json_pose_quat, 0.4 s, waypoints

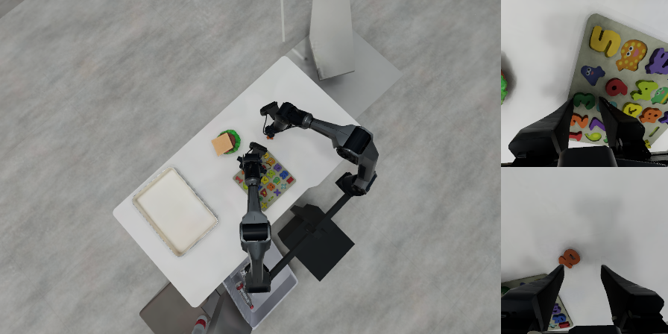R 418 -205 52, 0 0 -100, -24 -97 0, 59. L 367 1 19, 0 -1 -100, -93 -37 1, 42. Camera 290 79 943, 9 -8 -99, -66 -75 0
{"right": {"position": [0.418, -0.205, 0.052], "rotation": [0.001, -0.993, 0.122, -0.002], "gripper": 0.059}, "left": {"position": [0.367, 0.001, 0.019], "rotation": [0.007, 0.827, -0.562, 0.002], "gripper": 0.042}}

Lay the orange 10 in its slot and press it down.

{"right": {"gripper": 0.060}, "left": {"position": [0.366, 0.004, 0.035], "rotation": [0.012, 0.831, -0.556, 0.010], "gripper": 0.044}}
